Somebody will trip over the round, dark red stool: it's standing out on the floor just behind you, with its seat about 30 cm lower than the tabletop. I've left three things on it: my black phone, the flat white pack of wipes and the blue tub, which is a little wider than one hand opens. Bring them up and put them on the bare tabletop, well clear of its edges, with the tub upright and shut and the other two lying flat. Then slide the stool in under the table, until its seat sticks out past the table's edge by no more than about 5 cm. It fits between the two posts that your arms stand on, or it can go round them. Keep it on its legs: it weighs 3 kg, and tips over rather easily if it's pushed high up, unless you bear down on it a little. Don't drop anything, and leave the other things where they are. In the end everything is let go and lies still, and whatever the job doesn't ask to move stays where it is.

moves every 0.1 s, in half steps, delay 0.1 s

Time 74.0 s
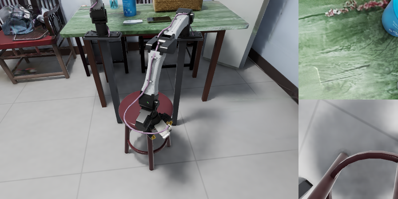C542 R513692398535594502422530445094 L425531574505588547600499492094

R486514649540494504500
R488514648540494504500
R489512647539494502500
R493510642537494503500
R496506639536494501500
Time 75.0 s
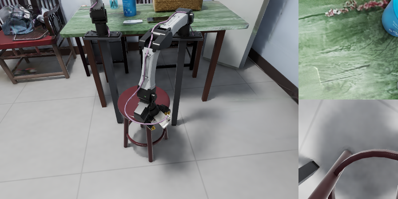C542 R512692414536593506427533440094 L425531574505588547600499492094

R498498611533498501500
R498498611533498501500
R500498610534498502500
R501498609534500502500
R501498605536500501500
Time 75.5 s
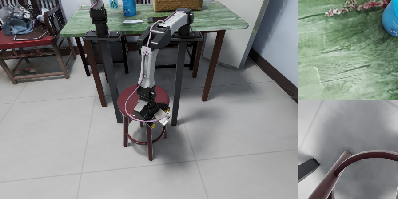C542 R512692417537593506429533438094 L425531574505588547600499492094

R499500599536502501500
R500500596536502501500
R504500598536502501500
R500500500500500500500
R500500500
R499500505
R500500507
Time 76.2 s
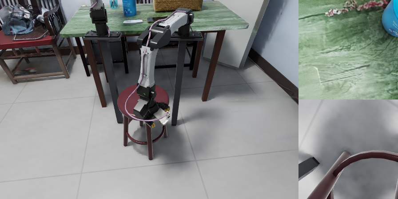C542 R512692417537593506429532438094 L425531574505588547600499492094

R499500510
R501500509
R502500511
R501500509
R501500509
R501500509
R501500509
R501500509
R501500509
R501500509
R500500507
R499500505
R499500505
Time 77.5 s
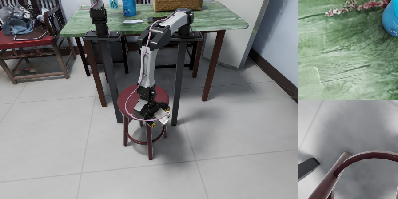C542 R512692418537593506429532438094 L425531574505588547600499492094

R499500505
R499500505
R499500505
R500500504
R482496494501512502500
R466492483501522502500
R450490476499534503500
R438492472500542504500
R438496475501544506500
R437496478501544506500
R440500483501544506500
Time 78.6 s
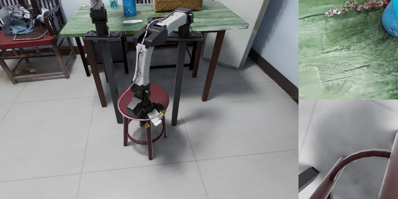C542 R503690414536593498417531453094 L425531574505588547600499492094

R441504487501544506500
R462518511508534505500
R485532537516524504500
R506542567524514502500
R515548594531510500500
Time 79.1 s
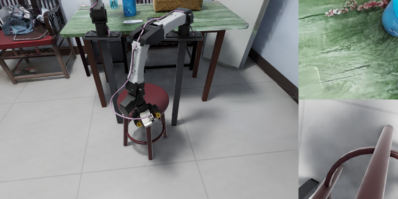C542 R497690412533594492410529467094 L425531574505588547600499492094

R523552622536506497500
R529558651544504494500
R529554644542504496500
R531548638542502496500
R535544631542500496500
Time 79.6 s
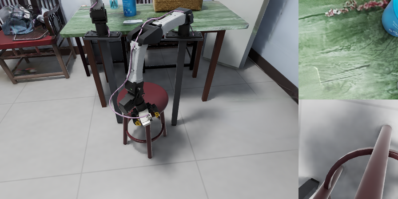C542 R495691417532595493409529471094 L425531574505588547600499492094

R538540627536496494500
R537534625533494492500
R538528627530494491500
R535522626528494492500
R533516623525494492500
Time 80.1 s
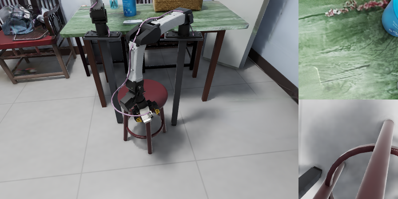C542 R496693425532595497409530470094 L425531574505588547600499492094

R532512617525494492500
R530510606521494492500
R527506594518494491500
R526500585515494491500
R525498579514494492500
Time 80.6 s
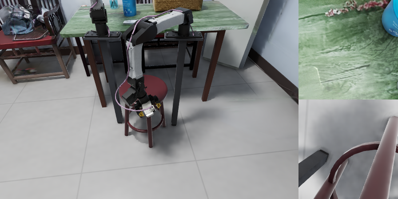C542 R499694438534594502412533467095 L425531574505588547600499492094

R521498565512496493500
R522496559512498493500
R523498556512498493500
R522494555512498493500
R520496551514500492500
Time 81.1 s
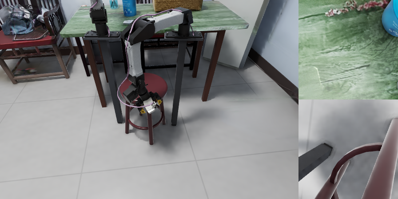C542 R500694443536593502413534464095 L425531574505588547600499492094

R521496553514500492500
R521496553514502492500
R524498555514502492500
R526498557515500491500
R525498553516502492500
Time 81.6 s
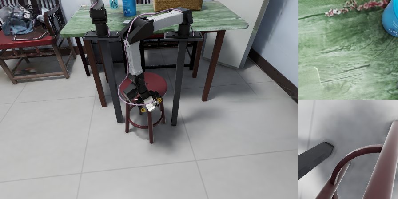C542 R501694446537593501414534462095 L425531574505588547600499492094

R524498546516502492500
R524498544516502492500
R523498542516504492500
R500500500500500500500
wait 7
R481496495495514503500
R460492489490526506500
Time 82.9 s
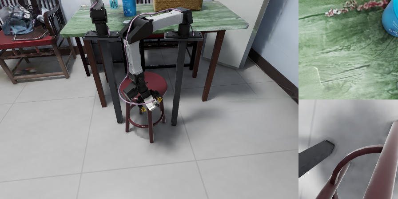C542 R501694447537593501414534462095 L425531574505588547600499492094

R446488488486538511500
R433484490486546516500
R428484493490550518500
R429486492493552519500
R430488496495554519500
